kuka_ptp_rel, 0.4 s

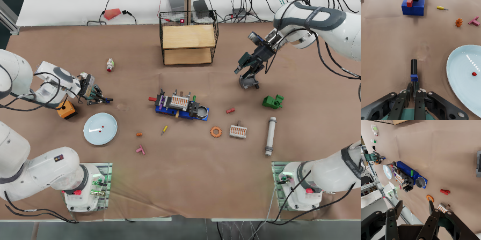R joints 12 15 0 -116 45 106 -19, 462 -244 222, -38 61 -70, 1 -75 -66, 60. L joints 28 24 -19 -137 -41 142 144, 435 497 16, -8 -54 -84, -99 12 2, 10. Camera -57 34 1055, 33 2 -94, -1 -100 -2

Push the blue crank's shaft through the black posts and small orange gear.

R: PTP_REL {A1 0.68, A2 -1.11, A3 2.31, A4 -0.40, A5 4.70, A6 1.25, A7 2.12}
R: GRIP(65.2)
L: PTP_REL {A1 -0.35, A2 -5.93, A3 -0.94, A4 -1.02, A5 -0.85, A6 -5.89, A7 -2.20}
L: GRIP(0.1)
